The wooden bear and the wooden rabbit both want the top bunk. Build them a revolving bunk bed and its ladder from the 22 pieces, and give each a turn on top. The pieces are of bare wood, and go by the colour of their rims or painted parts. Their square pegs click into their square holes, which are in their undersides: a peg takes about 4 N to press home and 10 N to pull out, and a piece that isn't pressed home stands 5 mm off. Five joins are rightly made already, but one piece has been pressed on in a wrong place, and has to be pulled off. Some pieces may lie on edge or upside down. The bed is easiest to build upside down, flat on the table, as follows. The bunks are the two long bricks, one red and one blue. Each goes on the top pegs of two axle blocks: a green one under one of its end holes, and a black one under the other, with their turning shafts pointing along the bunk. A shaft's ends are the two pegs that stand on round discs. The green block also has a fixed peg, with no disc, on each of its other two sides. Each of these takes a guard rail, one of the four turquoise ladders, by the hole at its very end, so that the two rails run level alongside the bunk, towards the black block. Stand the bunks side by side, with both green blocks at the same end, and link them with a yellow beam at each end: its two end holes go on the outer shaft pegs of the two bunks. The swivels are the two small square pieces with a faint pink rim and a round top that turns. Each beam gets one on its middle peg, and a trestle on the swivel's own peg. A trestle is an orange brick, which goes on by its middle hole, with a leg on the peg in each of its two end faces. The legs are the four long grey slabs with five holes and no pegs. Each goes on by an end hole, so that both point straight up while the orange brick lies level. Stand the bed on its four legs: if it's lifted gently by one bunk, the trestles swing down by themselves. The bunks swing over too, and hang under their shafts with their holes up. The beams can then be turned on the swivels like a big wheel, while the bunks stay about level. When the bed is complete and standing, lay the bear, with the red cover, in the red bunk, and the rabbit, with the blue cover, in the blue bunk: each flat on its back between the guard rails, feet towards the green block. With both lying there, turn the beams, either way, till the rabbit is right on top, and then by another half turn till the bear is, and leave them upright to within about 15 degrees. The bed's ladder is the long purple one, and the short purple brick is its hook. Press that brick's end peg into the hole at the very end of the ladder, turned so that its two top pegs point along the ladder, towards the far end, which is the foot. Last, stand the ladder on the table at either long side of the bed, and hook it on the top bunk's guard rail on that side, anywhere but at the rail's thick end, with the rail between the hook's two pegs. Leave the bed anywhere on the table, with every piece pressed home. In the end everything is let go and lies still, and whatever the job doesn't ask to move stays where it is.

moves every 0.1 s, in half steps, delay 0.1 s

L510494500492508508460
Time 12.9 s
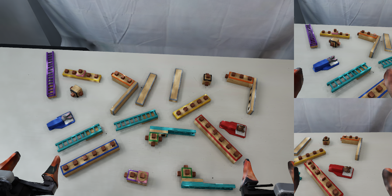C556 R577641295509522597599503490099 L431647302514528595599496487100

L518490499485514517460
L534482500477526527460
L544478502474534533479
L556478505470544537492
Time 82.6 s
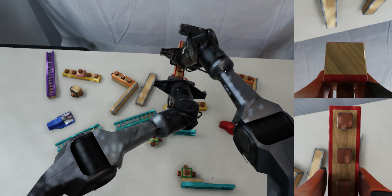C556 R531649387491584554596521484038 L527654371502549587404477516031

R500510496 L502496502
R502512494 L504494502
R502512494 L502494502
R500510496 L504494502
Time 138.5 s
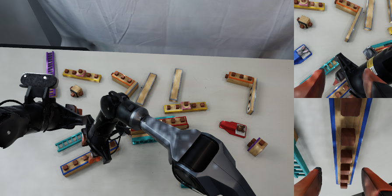C556 R456678316456587477548501412044 L453630325522579557597489478045

R496504496
R496502496
R496502496
R498502496
R498502496
R494518492
R489532488
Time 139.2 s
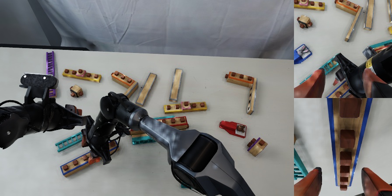C556 R456678316456587477547500412044 L453630325522579557597489478045

R487538487498500498500
R489534488
R490528490
R488520495
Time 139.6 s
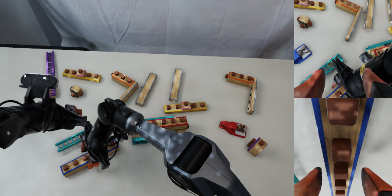C556 R455684314458587475548499412044 L453630325522579557597489478045

R488516497
R488514499
R488512499
R488508499
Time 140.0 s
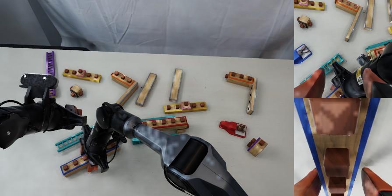C556 R454687313458587475549498413044 L453630325522579557597489478045

R488508499
R490504500
R492500500
R492496500
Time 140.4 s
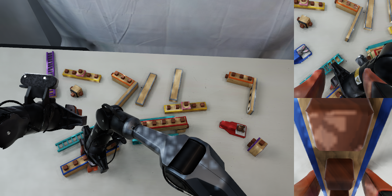C556 R453689313458588475548498412044 L453630325522579557597489478045

R494494498
R494496498500502502460
R494496498500502502460
R494496498500500502469
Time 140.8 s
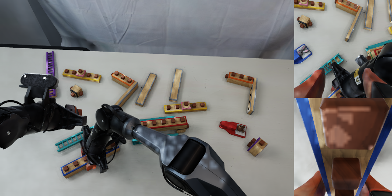C556 R453689313458587476548499412031 L453630325522579557597489478045

R496496498500500502469
R496496498500500502469
R496496500
R496496500
R498496502
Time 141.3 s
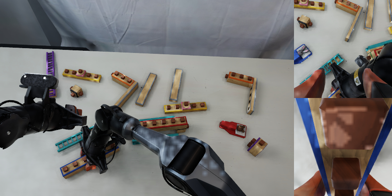C556 R452689312458587476548499412031 L453630325522579557597489478045

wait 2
R498478500
R498460500
R506428508502504502490
R517398513502506502490
R554390534504510500490 L507512516504500502500
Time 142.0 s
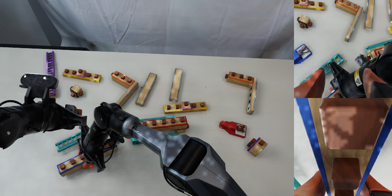C556 R451681313455586477546500411031 L453630325522579557597489478045

R591400558504514498490 L515524531506498502500
R627424572504516494490 L534542548512500499500
R645446571502516492490 L549552558514502497500
R655464557500514492490 L565558555516506493500
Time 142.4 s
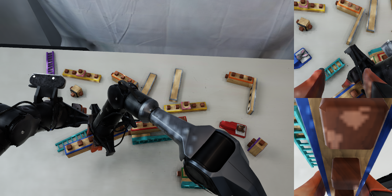C556 R466665324453587484536502407031 L456637331520577560597491478045

R656470545500514492490 L574560549518510489500
R660476529500514494490 L586560532515514485500
R661478519500514496490 L591560520513518483500
R660482505500514496490 L594558502509522482500
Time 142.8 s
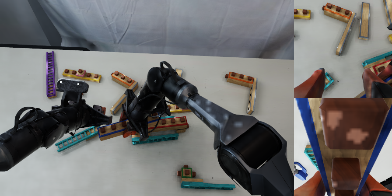C556 R489661330454588487528501404031 L466648337526573563596489472045

R658486495500516498490 L596558490507524482500
R655492479500516498490 L595556476503526480500
R653498467500518500490 L595556466499528478500
R646506449500518500490 L590552452495528476500
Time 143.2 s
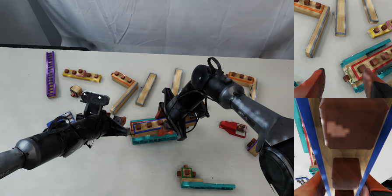C556 R515659328454588490519499402031 L480659335541569560590482460045

R641512437500518500490 L587550442491528474500
R628524418500520502490 L581548430487528475500
R620532406500520502490 L577546424483528475500
R594540404500520502490 L570542417479528477500
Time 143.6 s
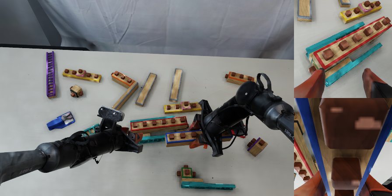C556 R541661316452588497504499400031 L495670324559566547579467447045

R574546406500518502490 L566540411477528477500
R543550424500512502490 L554532411477524479500
R523554443500508502490 L544526416479522481500
R507550468 L535518428481518483500
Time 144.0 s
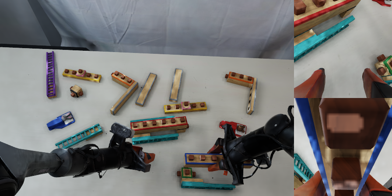C556 R550669303451587501495499400031 L503677310571564529567452443045

R499546482 L529514437483516485500
R496540490 L522510447485512489500
R493536488 L518506455486510491500
R495526488 L513502471492506492500
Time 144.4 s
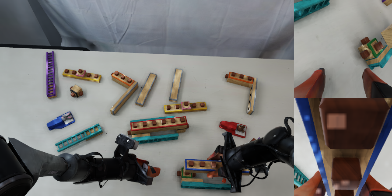C556 R550675302451587504493501400031 L506680302576562519560444443045

R495516486 L507498482496504494500
R497512486 L506496490
R497510484 L504496494
R499510484 L504496496
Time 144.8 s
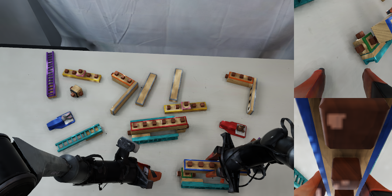C556 R549676303451587505493502400031 L507680300577561516558442443045

R499510484 L504496496
R499508486 L504498496
R500504492 L502498498
R500502496
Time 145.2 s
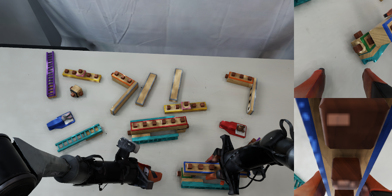C556 R549677301451587503494500400031 L507680300578560516557441443045

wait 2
R500500498
R498500496500500498490
R498502496
R500502498
R502502502
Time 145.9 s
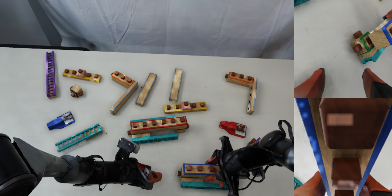C556 R549677300451587501495499400031 L507680300578560516557441443045

R502504504
R502502504
hold
R500504502
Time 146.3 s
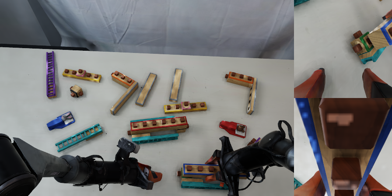C556 R549678300452588502494499400031 L507680300578560516557441443045

R500506502
R500506502
R500506502
R500504502
hold
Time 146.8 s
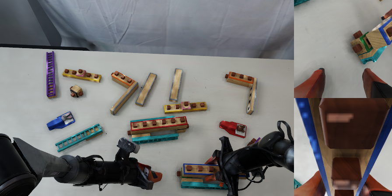C556 R549678300452588502494499400031 L507680300578560516557441443045

hold
hold
R500506500
R502510500
R502512500
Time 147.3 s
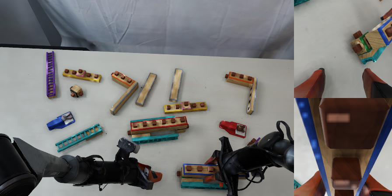C556 R549679300452588502494499400031 L507680300578560516557441443045

R502512500
R506514500500500496490
R508516502502502492490
R510518502502502494490
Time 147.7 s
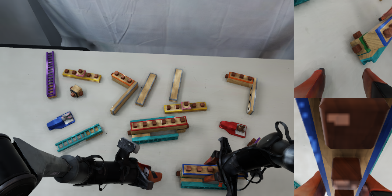C556 R548680301451587502495500400031 L507680300578560516557441443045

R512518499
R512514499
R510510500
R510512500
